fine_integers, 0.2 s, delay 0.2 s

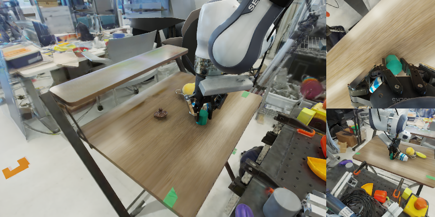R 549 39 27, -2 0 -100, 49 87 -1, 43. Camera 306 467 401, 58 -57 -58, -69 -72 1
54910,3944,2733,-7908,-30155,66,4313

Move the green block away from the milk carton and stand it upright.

55246,3786,2362,-7556,-30500,41,15
